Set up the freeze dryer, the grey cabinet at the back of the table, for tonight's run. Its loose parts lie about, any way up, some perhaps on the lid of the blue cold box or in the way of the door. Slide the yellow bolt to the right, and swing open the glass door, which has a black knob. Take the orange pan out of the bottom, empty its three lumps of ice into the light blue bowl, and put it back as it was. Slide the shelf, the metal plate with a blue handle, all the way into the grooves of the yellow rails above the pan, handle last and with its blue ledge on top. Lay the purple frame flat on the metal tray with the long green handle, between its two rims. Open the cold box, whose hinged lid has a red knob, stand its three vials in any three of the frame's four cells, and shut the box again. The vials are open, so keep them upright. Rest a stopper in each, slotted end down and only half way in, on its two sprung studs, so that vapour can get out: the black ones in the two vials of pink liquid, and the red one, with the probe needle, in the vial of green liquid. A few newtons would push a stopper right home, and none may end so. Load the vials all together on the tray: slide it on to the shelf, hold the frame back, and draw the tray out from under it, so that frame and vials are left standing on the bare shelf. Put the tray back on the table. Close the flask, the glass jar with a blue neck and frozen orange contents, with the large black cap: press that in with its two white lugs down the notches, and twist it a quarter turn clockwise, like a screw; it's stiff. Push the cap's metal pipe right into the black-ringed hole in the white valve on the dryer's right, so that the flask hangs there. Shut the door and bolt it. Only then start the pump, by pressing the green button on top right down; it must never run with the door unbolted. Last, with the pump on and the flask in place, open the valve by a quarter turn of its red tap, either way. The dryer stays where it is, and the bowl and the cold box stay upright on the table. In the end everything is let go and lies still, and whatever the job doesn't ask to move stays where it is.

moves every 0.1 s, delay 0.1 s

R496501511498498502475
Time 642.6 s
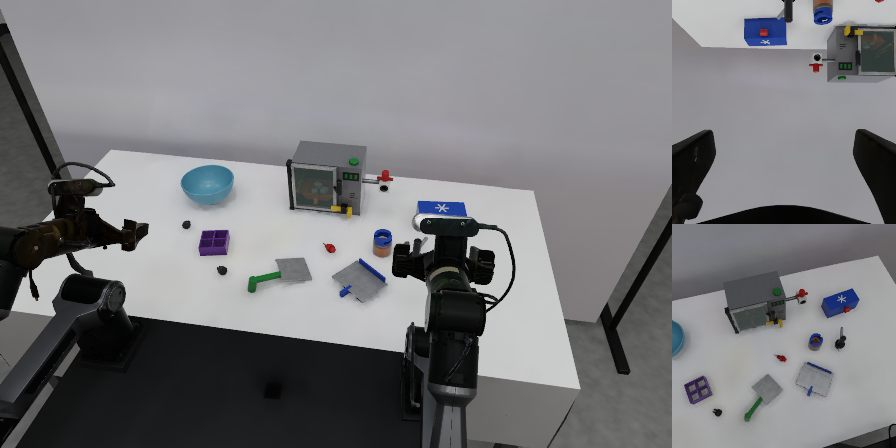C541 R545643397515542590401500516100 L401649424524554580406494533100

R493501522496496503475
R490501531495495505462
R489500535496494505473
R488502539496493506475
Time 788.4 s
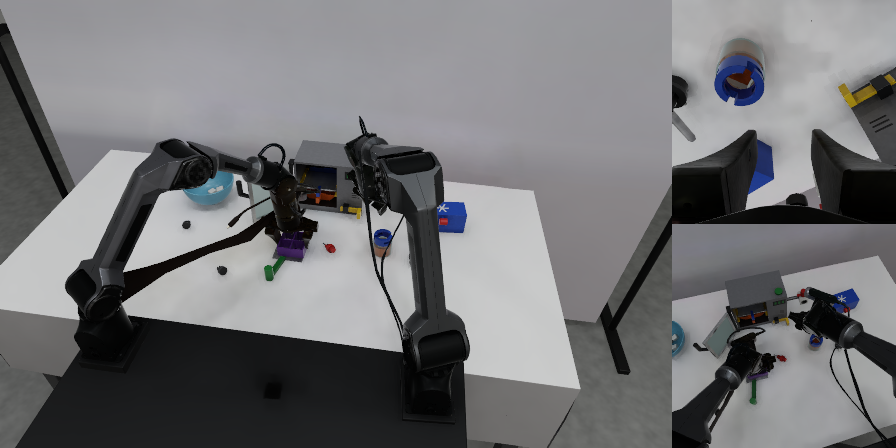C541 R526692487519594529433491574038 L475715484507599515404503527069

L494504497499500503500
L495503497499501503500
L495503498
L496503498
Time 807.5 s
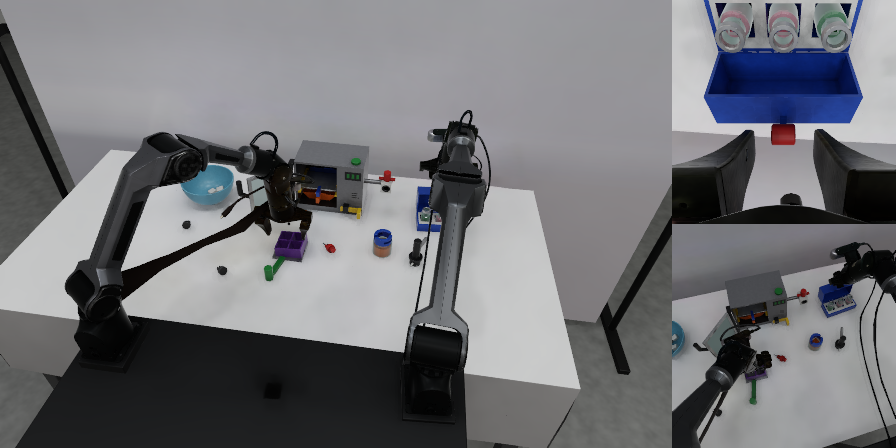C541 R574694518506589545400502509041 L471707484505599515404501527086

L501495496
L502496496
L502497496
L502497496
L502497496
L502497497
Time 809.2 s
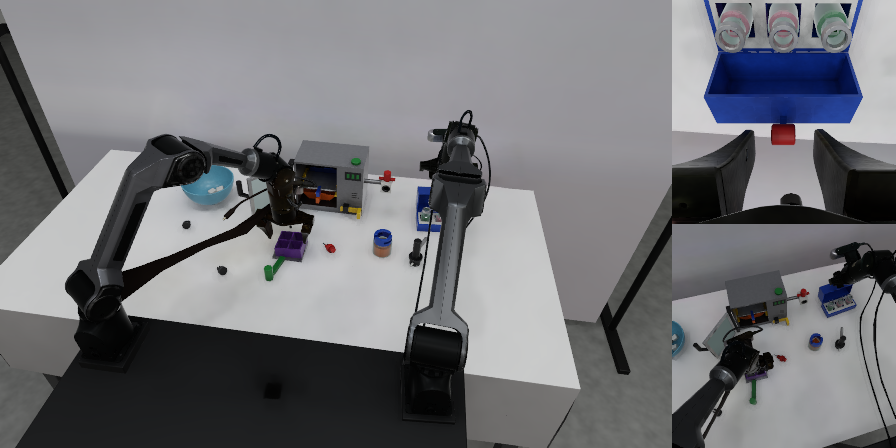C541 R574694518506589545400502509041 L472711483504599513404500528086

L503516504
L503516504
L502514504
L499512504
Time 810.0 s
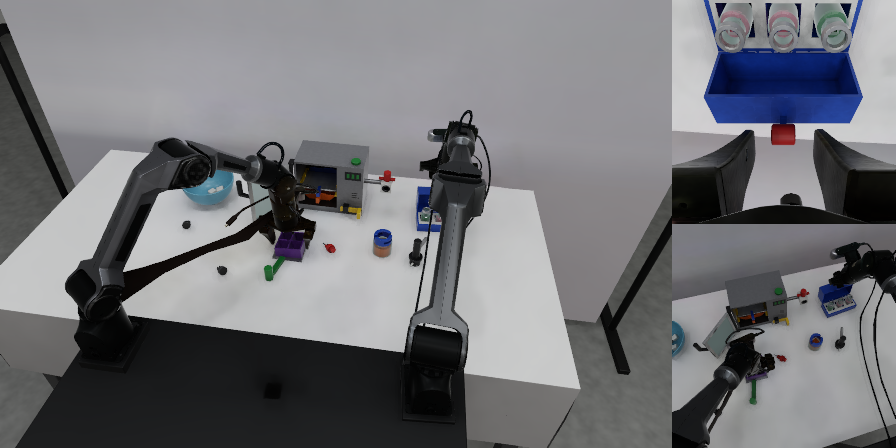C541 R574694518506589545400502509041 L473715483505599513404502528086

L489508504
L492506505
L494504504
L496503504
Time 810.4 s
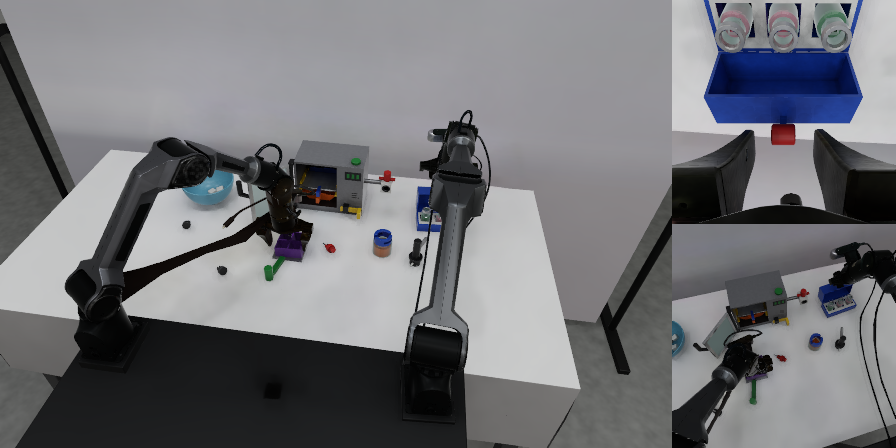C541 R574694518506589545400502509041 L471716483505599513404501527086

L496503503
L496503504
L496503504
L497502503
L498502502
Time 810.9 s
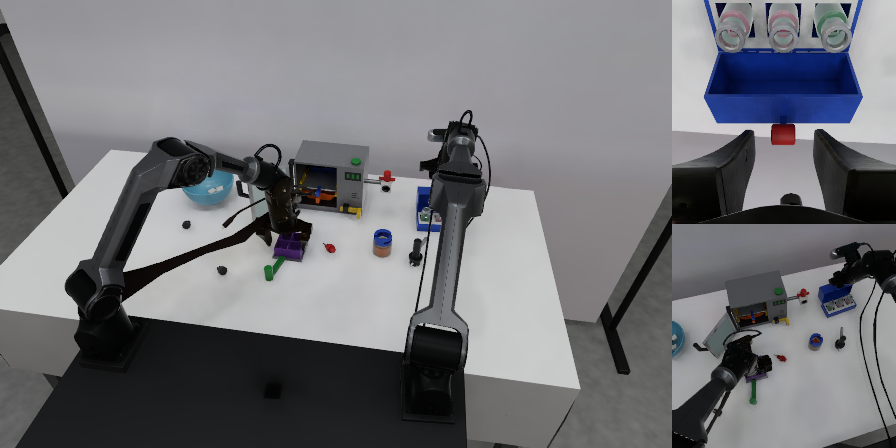C541 R574694518506589545400502509041 L470717484505599513404501527086

hold
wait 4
L501495499
L503490497
L502481496
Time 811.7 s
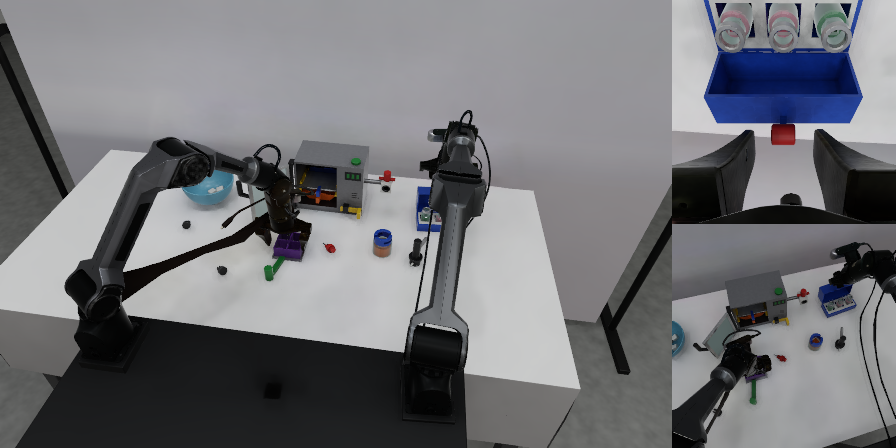C541 R574694518506589545400502509041 L470716484505599514404501527086

L501472496
L499465496
L499462495
L499464496
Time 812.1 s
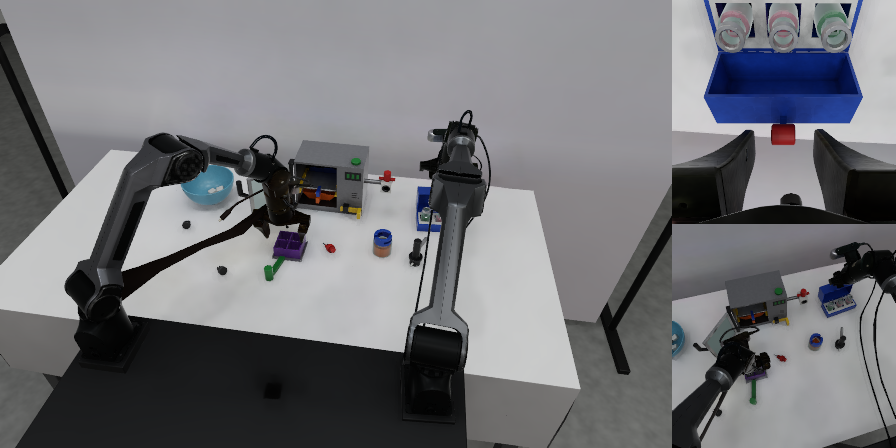C541 R574694518506589545400502509041 L469708484505599515404500527086

L500466497
L502477497
L502487497
L502494497
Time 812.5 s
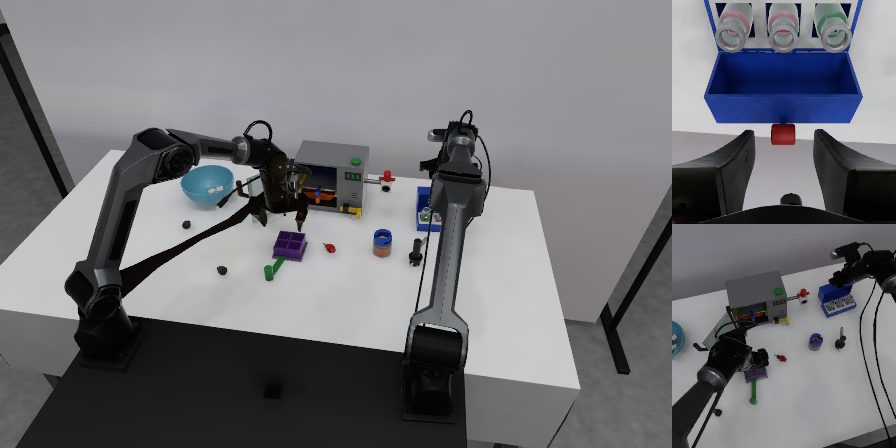C541 R574694518506589545400502509041 L469700484504599515404500528086

L502496497
L503496497
L503496497
L503496498
L502496499
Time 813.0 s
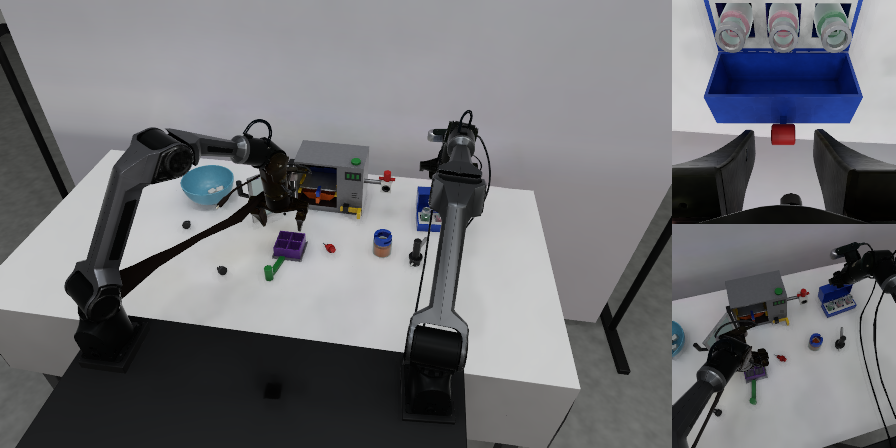C541 R574694518506589545400502509041 L469700484505599514404501527086

L502498499
hold
hold
hold
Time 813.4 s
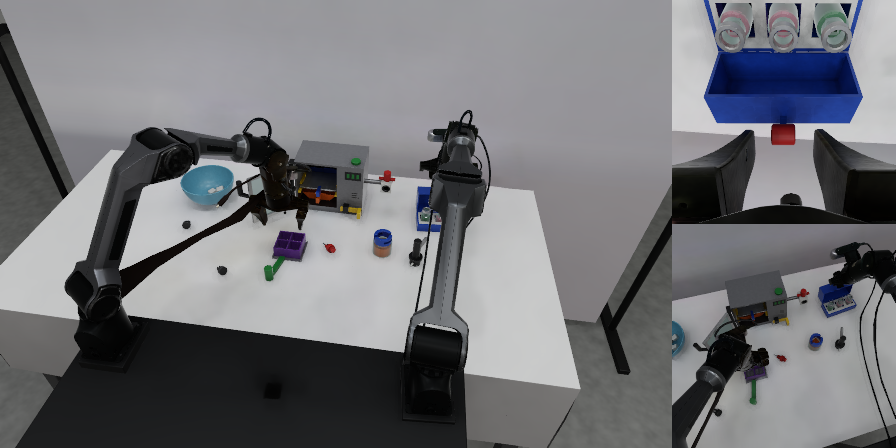C541 R574694518506589545400502509041 L469699484505599514404501527086

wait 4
R505492493502498500496
R509484486504497500500
R517490477506495499495
R522498475506495498500
R519504480505496498500
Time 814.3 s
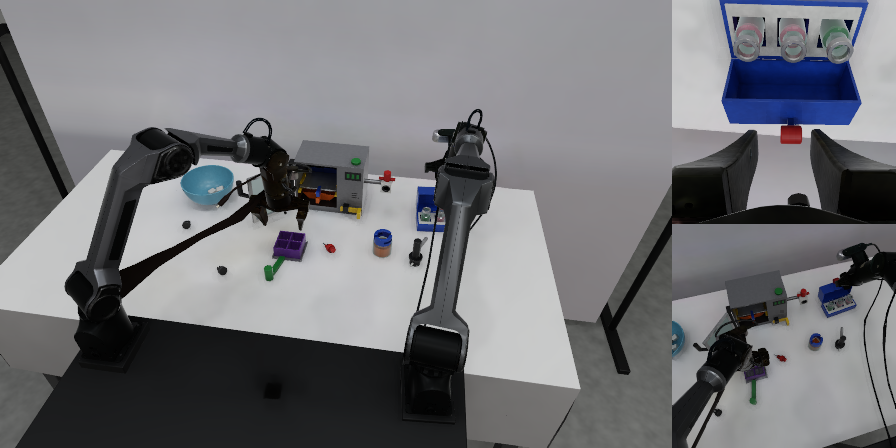C541 R578691511503587548400501505036 L469699484505599514404501527086

R513513486502498499500
R507516491
R505516494
R504515495500499500500
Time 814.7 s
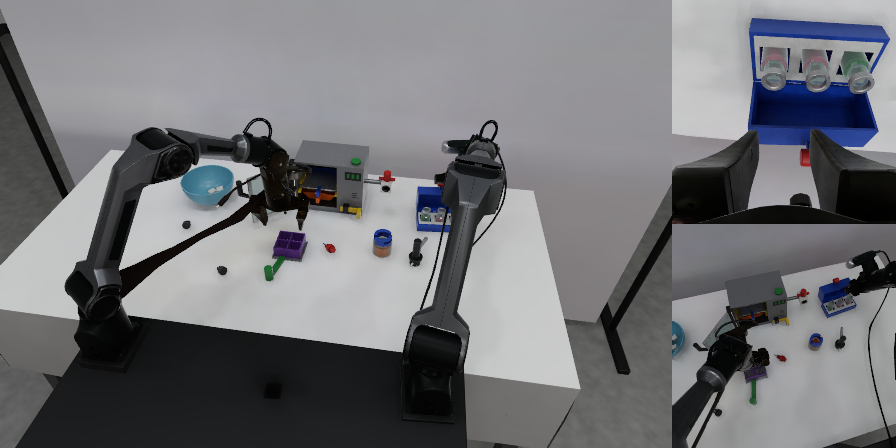C541 R581696506503587549400501503036 L469699484505599514404501527086

R504511497
R504510497
R503511497
R503512497499499500500
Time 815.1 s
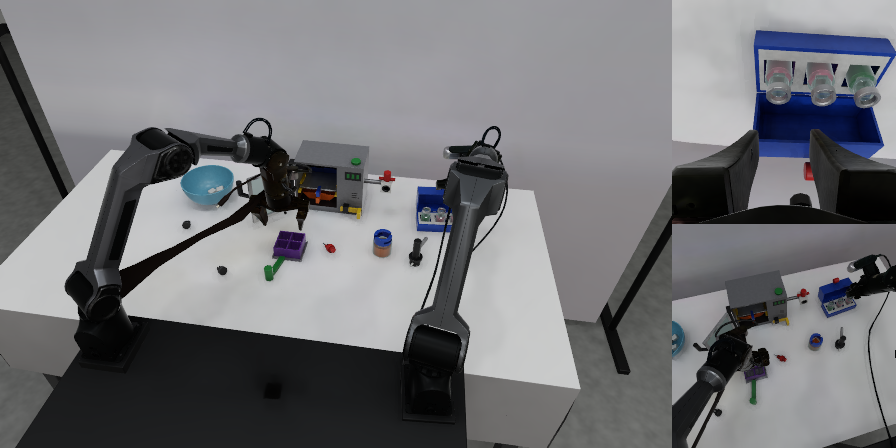C541 R582698505503587550400502503036 L469699484505599514404501527086

R503512497
R503513497
R502513497
R501511497
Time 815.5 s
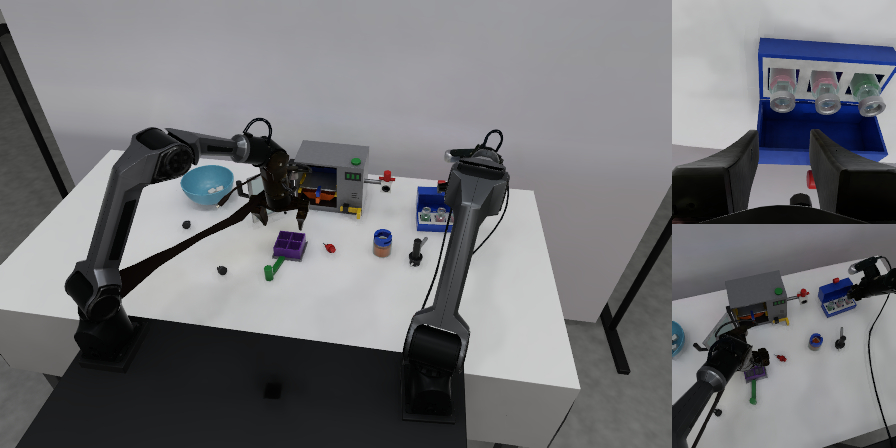C541 R583700504502587550400502502036 L469699484505599514404501527086

R501509498
R500507499
R500506500
R500506500
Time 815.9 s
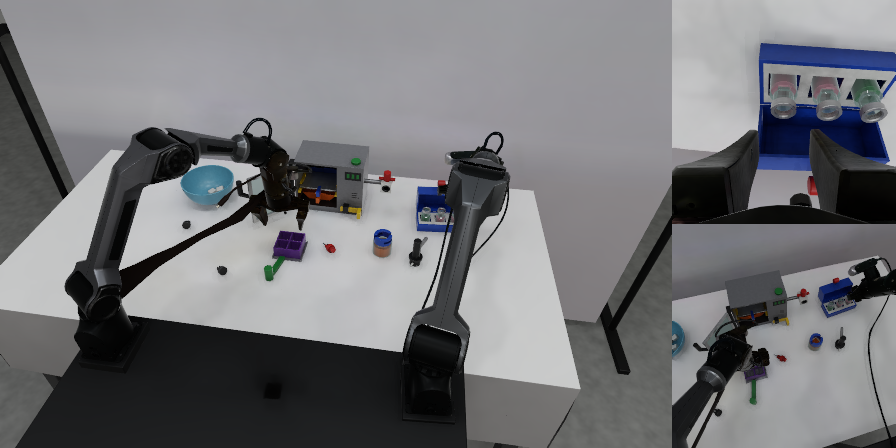C541 R583701504502587550400502502036 L469699484505599514404501527086

R500506499
R500504500
R500503500
hold
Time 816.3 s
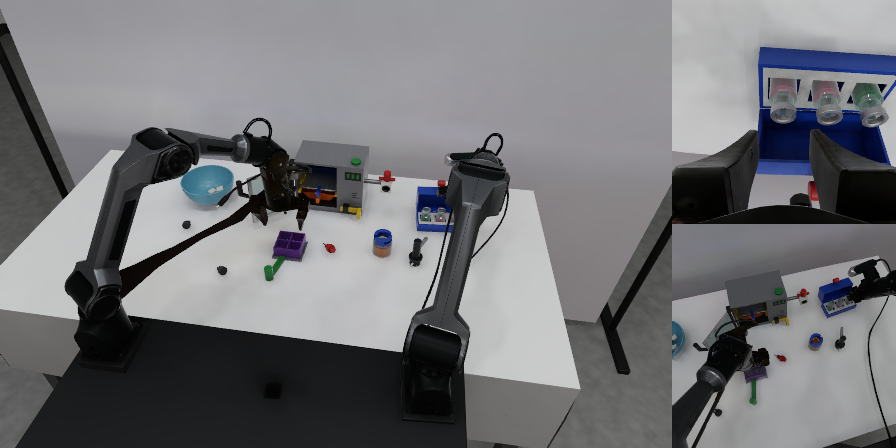C541 R583702504502587549400501502036 L469699484505599514404501527086

hold
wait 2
R500507503
R500514505
R499517506
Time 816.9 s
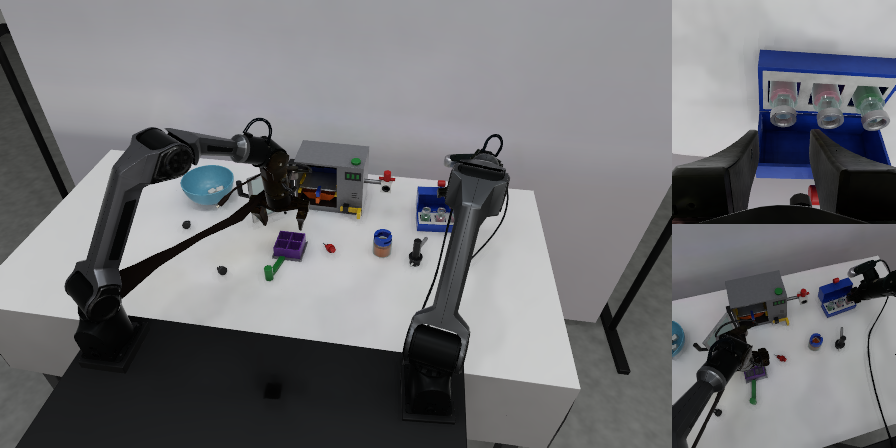C541 R583705504502587549400501502036 L469699484505599514404501527086

R498514506
R498510507
R498506507
R498505507
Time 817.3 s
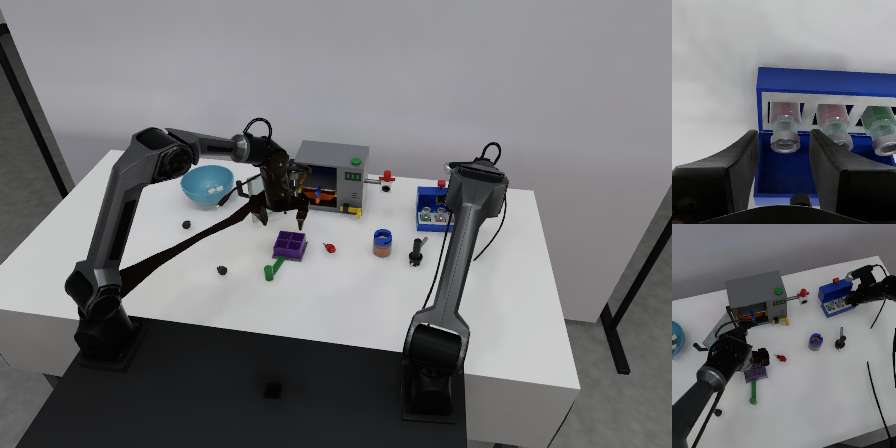C541 R584710505502588548400501503036 L469699484505599514404501527086

R498502505
R497503505
R497504505
R497504505
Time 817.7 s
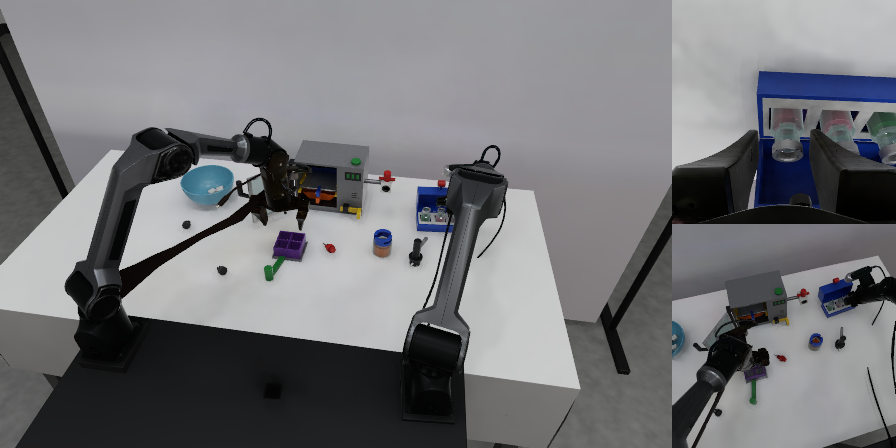C541 R584712505502587548400501503036 L469699484505599514404501527086

R497502505
R496499504
R496497504
R496496504
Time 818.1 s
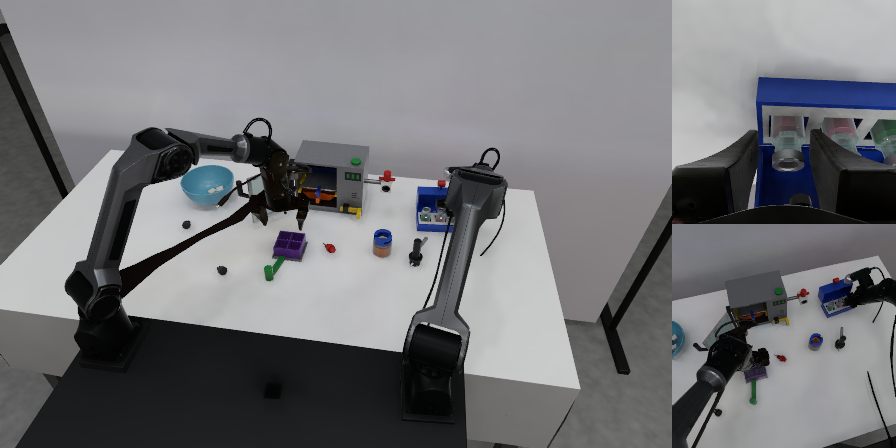C541 R584714505502587548400501503036 L469699484505599514404501527086

R496497504
R497497503
R498498502500499500494
R500499501499500500494
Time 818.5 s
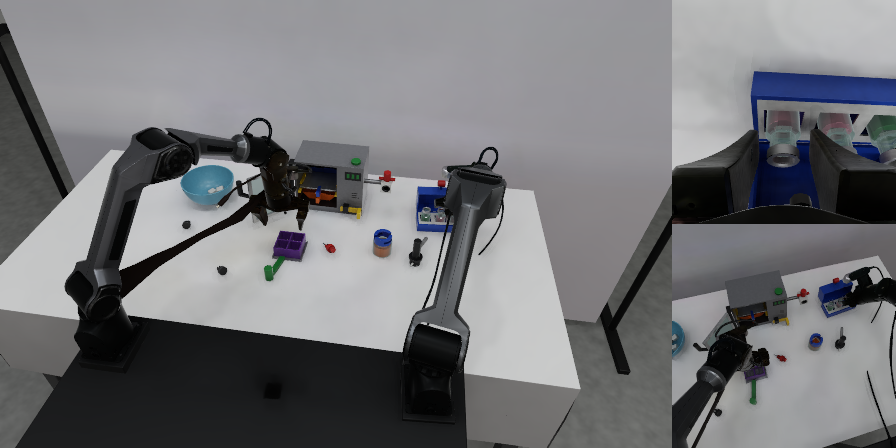C541 R583713506502587549400501502033 L469699484505599514404501527086

R500499500499500500488
R499501498499500500488
R499503497498499500488
R499503497498499500488
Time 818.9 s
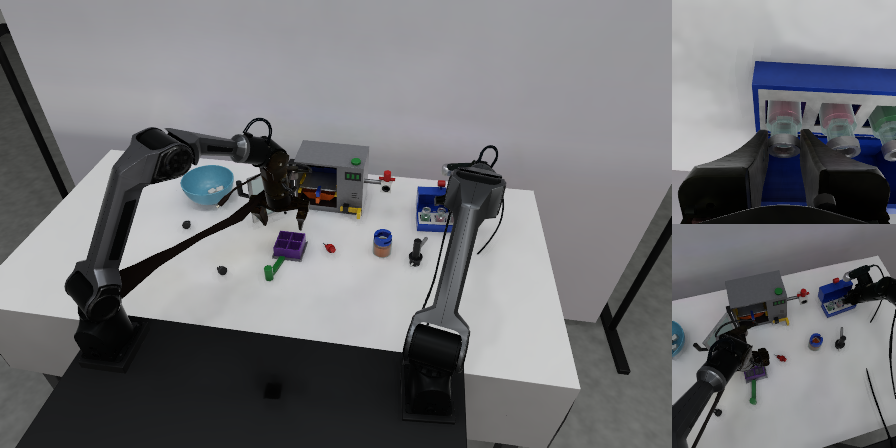C541 R583712507503587550400502503021 L469699484505599514404501527086

R499503497498499501494
R499503497499500501494
R499503498499500501494
R500502498499500500504
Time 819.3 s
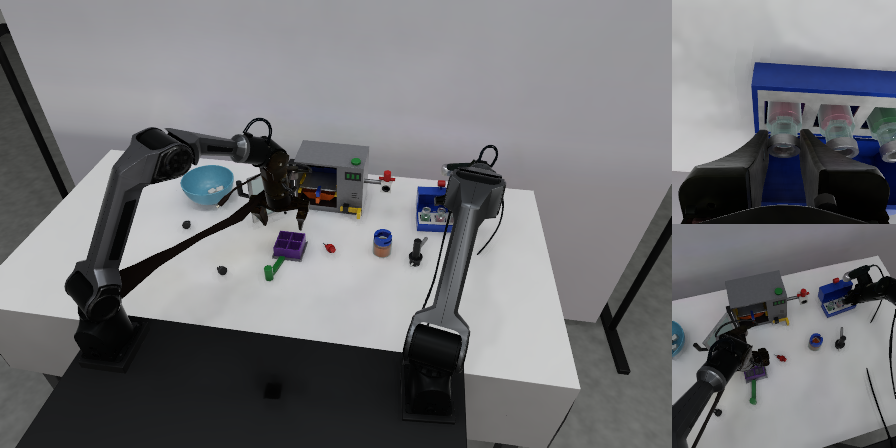C541 R583712507503587549400502502021 L469699484505599514404501527086

R500502498
R500502498
R500502499
R500502499
R500502499
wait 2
R500499501 L487494497500502500500
R501496502 L475489494500503499500
R501494503 L464485491500503499500
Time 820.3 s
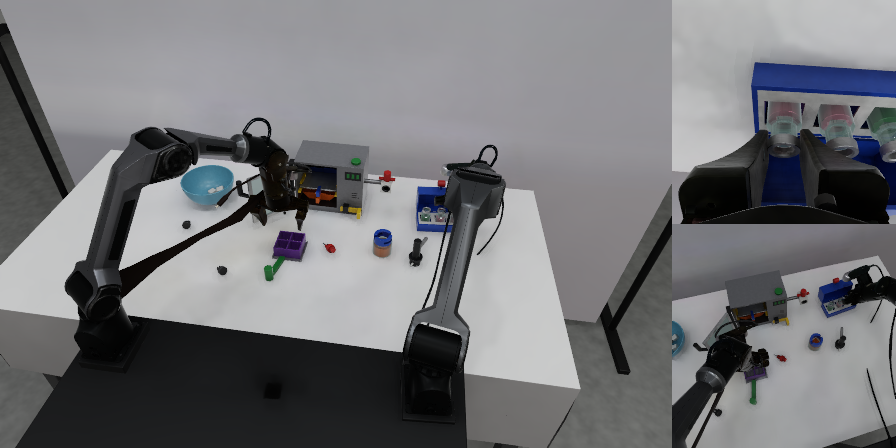C541 R583712507503587549400502502021 L467698482504599513404500530086

R501492503 L460483493501503497500
R501490503 L460483494502503496500
R501488503 L460483495504502496500
R501486504 L460483496505501496500
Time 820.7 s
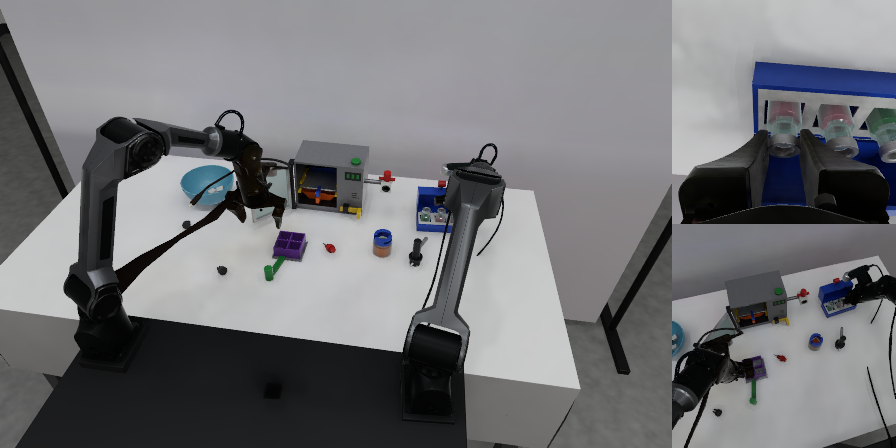C541 R583712507502588547400501502021 L454692478507599513405502533086

R501484504 L461484497506501496500
R501481505 L461486506507500495500
R502479506503500499500 L461488513507499495500
R502477507504500499500 L461489518508498496500
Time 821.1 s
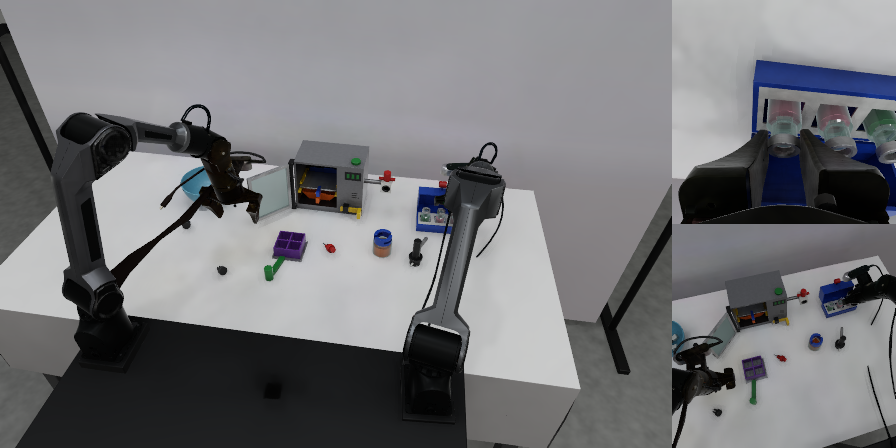C541 R583712506501589545400501501021 L440687478511598519406504533086

R502474507504500499500 L465492525508497496500
R503472507504501499500 L468495531508496497500
R503471508504501499500 L471496535508496497500
R503471508505501499500 L473497538508496498500
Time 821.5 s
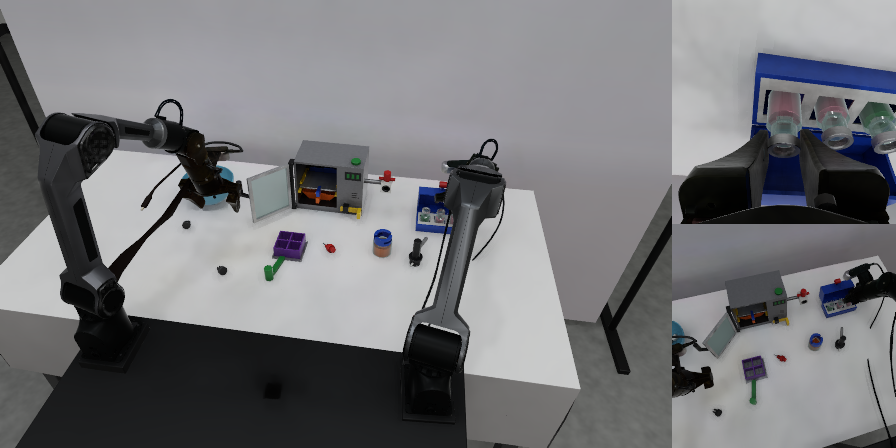C541 R583709506501589545400500501021 L429684486513596526405505529086

R502471508505500499500 L474498541509497498500
R502471508505500499500 L475500542509497498500
R496467507505499499500 L475500542509497499500
R489463505505499498500 L475500543509497500500
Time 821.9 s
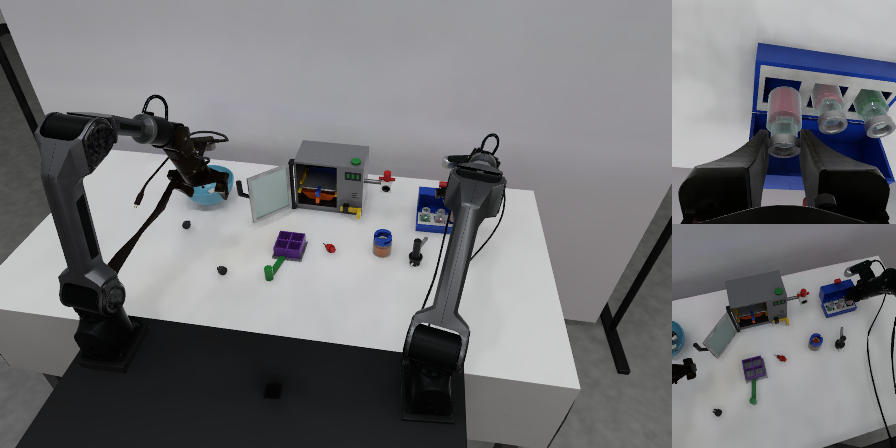C541 R582705505500589545400500501021 L421684498513593534404504527086

R489464505505499498500 L479500535508498500500
R478466503505497499500 L483500528506499500500
R469468500504496499500 L487500522505499500500
R462468498503495499500 L488500521505499500500
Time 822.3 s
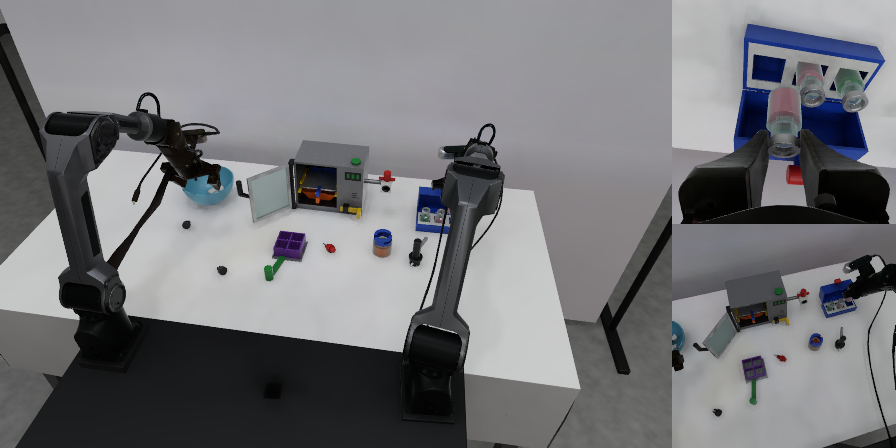C541 R577697505500589546400501498021 L415684506512591539403502526086

R471472501504496499500 L491500516504499500500
R470475500504496499500 L494500511503499499500
R466478498504495500500 L497500507
R462479497504495500500 L498500506
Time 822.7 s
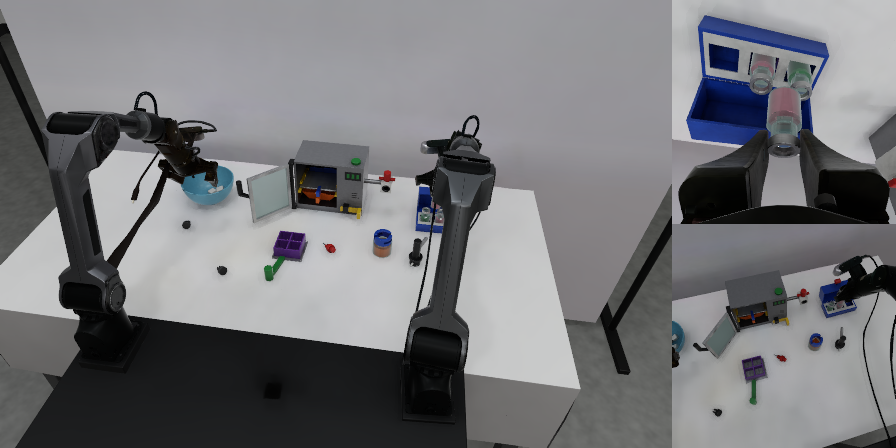C541 R566693503497589545400501493021 L414684509512591541403501526086

R470480501505496499500 L498500506
R469482503506496499500 L497500506
R466485503506496499500 L498499504
R461487501506496499500 L499500503
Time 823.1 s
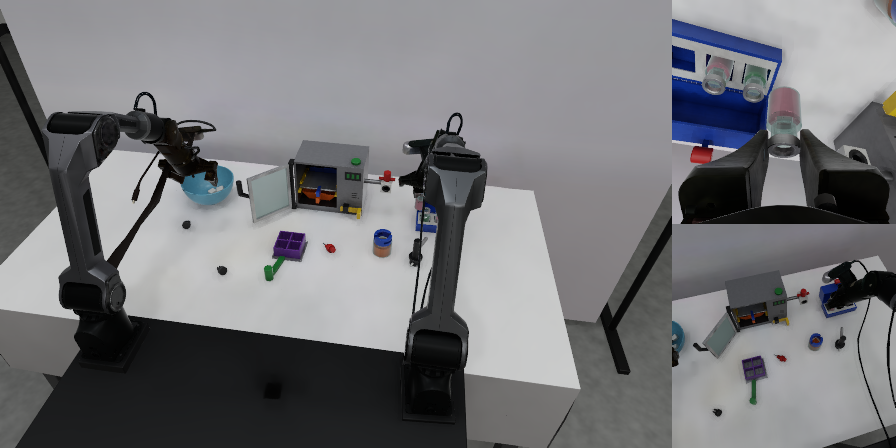C541 R554692500494590544401500487021 L413684510512590542403502525086

R470487503506497499500 L500500501
R468488504506496500500
R466490503506496500500
R461491502507496500500
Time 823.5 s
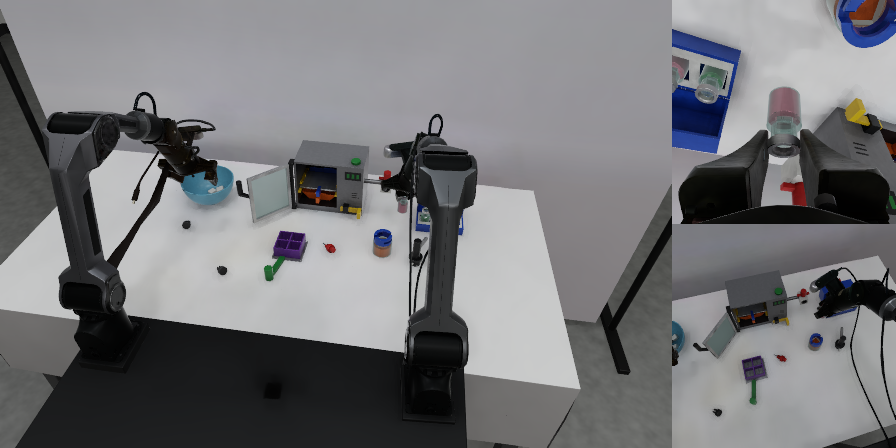C541 R543693498492590543402500481021 L413684510512590542403502525086

R469490504507497500500
R468490504507496500500
R465490503506496500500
R461491502506496500500
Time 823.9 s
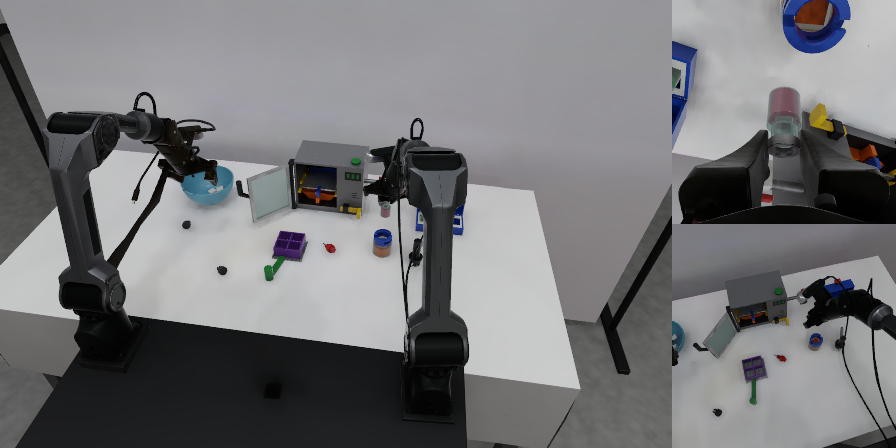C541 R532695496490590543403500476021 L413684510512590542403502525086

R469490504506497500500
R467490503506496501500
R464491503507496501500
R460492502507495501500
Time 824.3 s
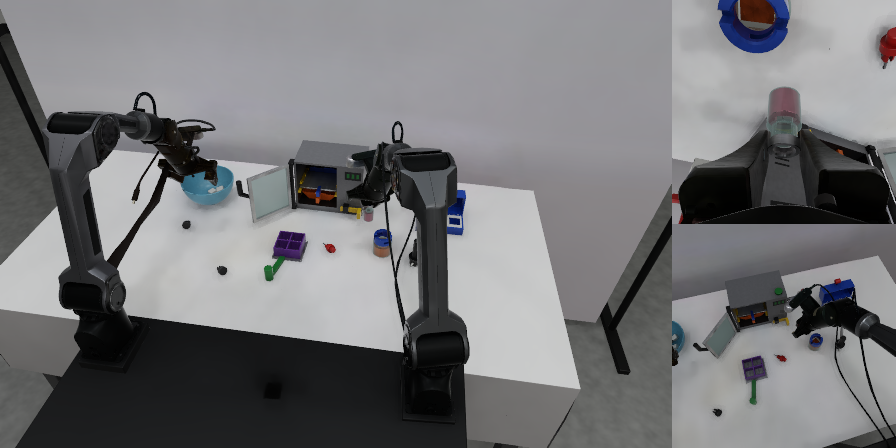C541 R521696493488590542404501471021 L413684510512590542403502525086

R467491504506497501500
R466491503506496501500
R464493503506496501500
R459495502506495501500
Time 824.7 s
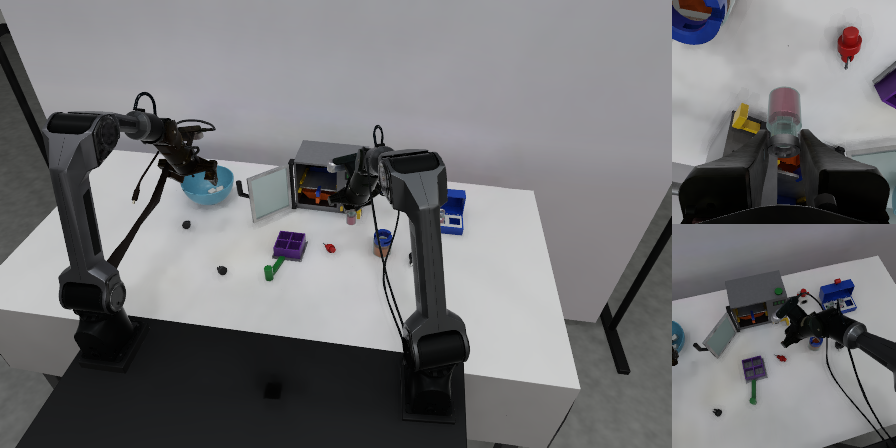C541 R509697491485589542406501465021 L413684510512590542403502525086

R467495503505496501500
R465496503505496501500
R462495504505496502500
R457495504506496502500
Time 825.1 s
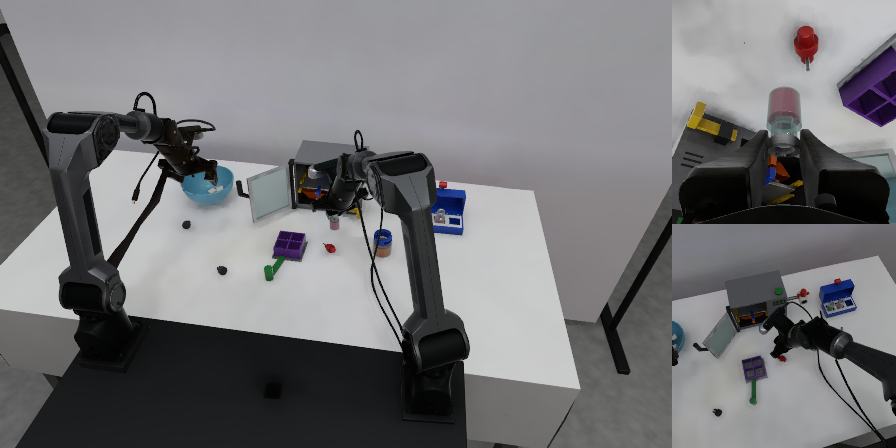C541 R498699489484590541408501460021 L413684510512590542403502525086

R465493506506496502500
R465493505506496502500
R466492506506496503500
R467492506506497503500
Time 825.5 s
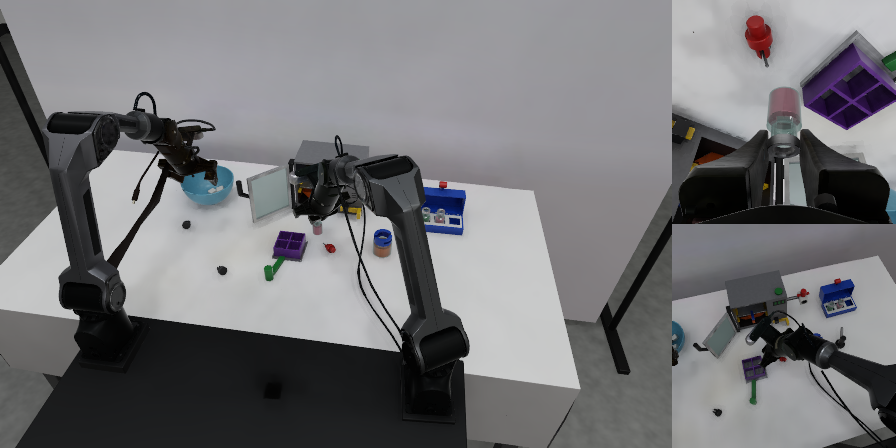C541 R488701487482590540410501455021 L413684510512590542403502525086

R471491506505497503500
R475493507504498505500
R479495508502498507500
R483496508501499508500
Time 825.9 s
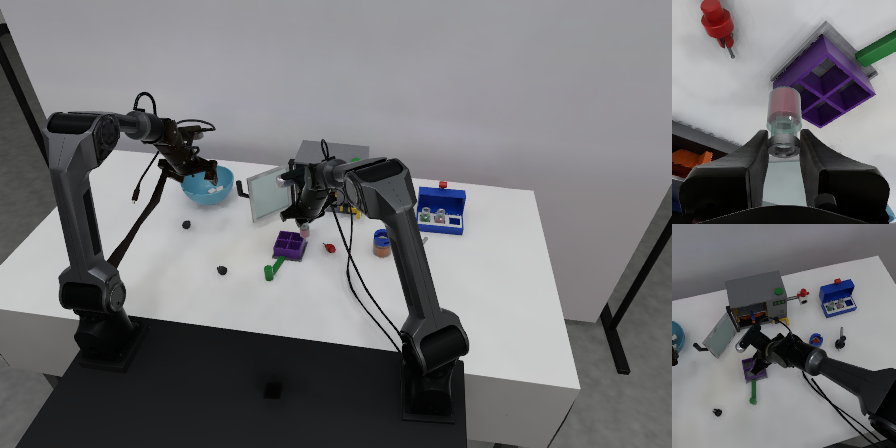C541 R480703486479589539412500452021 L413684510512590542403502525086

R485495508501499508500
R491495508500499509500
R495496509499500510500
R499497509497500511500
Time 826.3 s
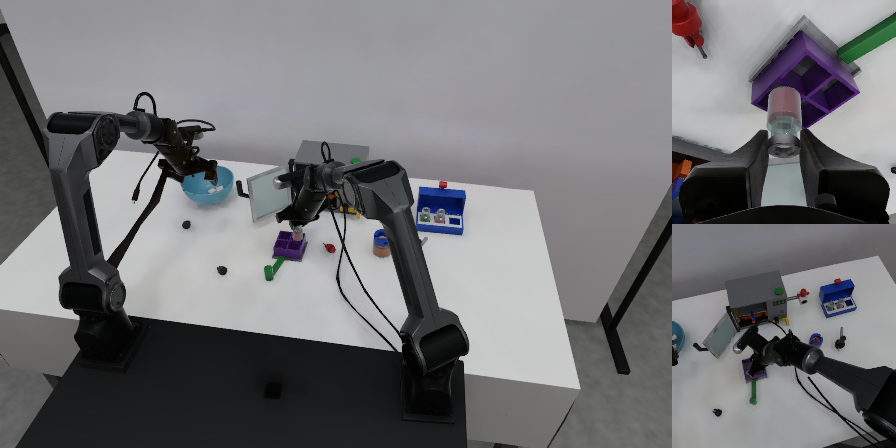C541 R477705486471589535413491451021 L413684510512590542403502525086

R500497510497501511500
R499495509499501509500
R499494508501501506500
R498494507502500503500
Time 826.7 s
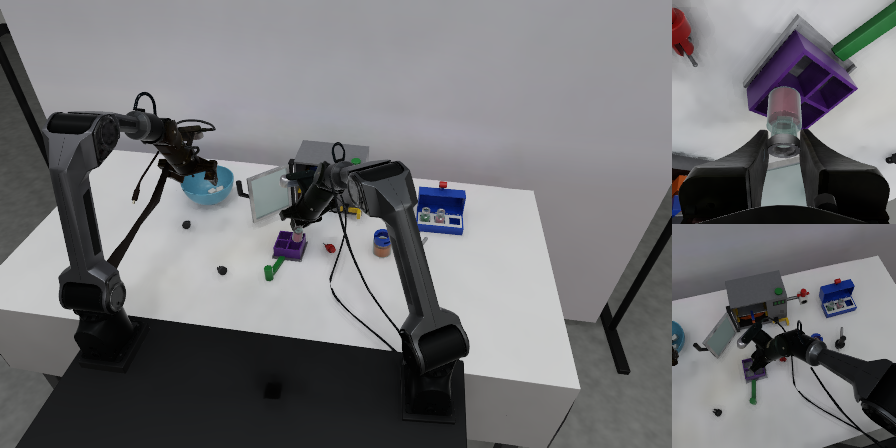C541 R477706487464588531414481453021 L413684510512590542403502525086

R498494506
R498494506
R499493506
R499494505
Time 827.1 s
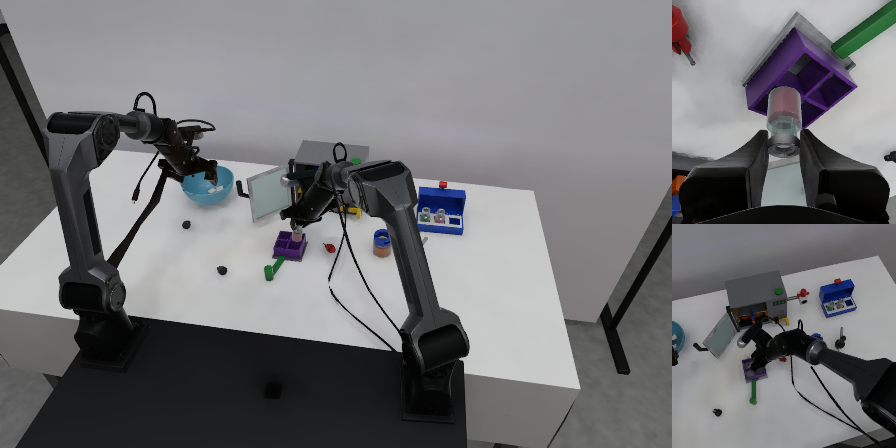C541 R477707487463588531414481452021 L413684510512590542403502525086

R500494505
R500495504
R500496503
R500497501
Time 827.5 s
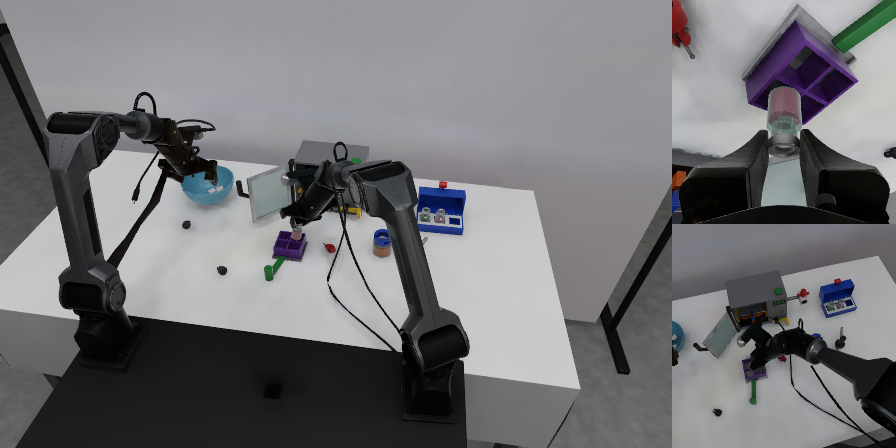C541 R477706488463587532414481452021 L413684510512590542403502525086

R500498501
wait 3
R500499503
R500500505
R500502504
R500506502
R500510499
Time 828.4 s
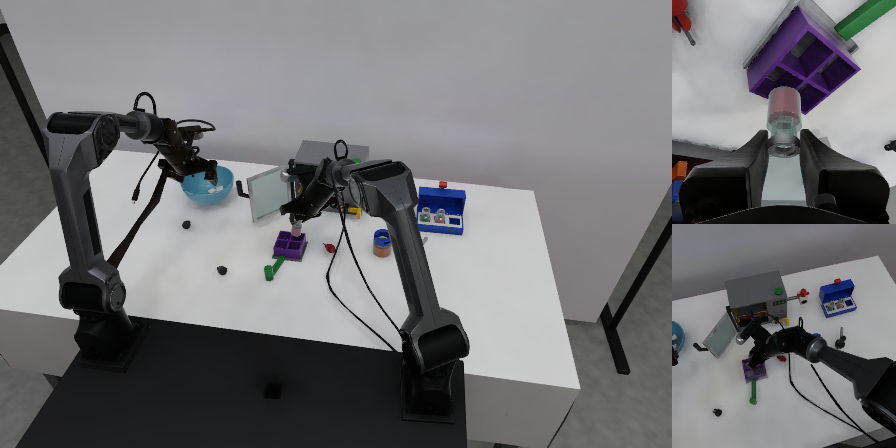C541 R477705490462586534414481452021 L413684510512590542403502525086

R500511499
R501509500
R503507501
R504505502
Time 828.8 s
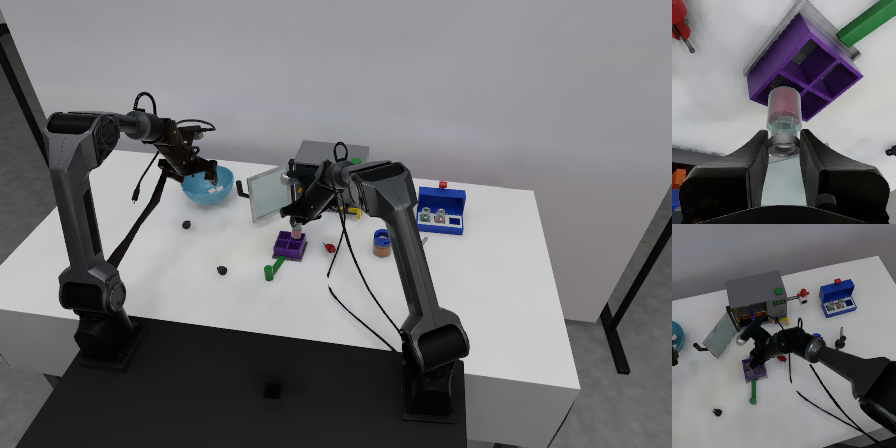C541 R477706489462587533414481452021 L413684510512590542403502525086

R505505503
R502506502
R499507500501500498500
R497508498503500494500
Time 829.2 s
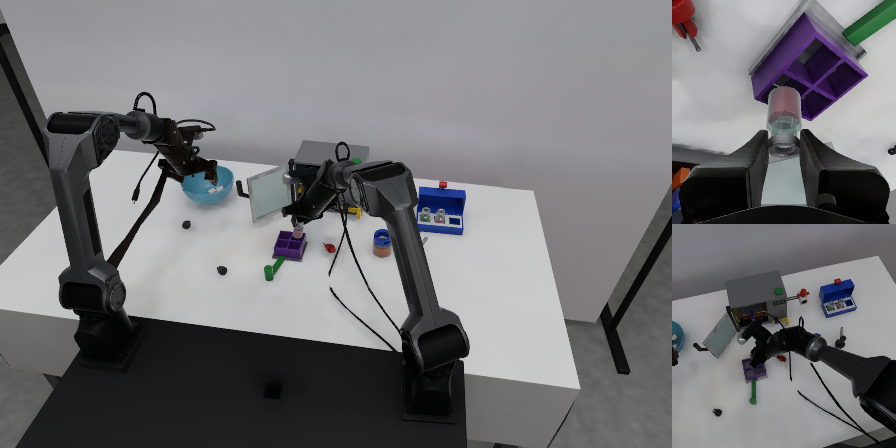C541 R478706490462586533414481452021 L413684510512590542403502525086

R496508497506500490500
R495509495508501486500
R493508493510500485500
R495504495508500489500
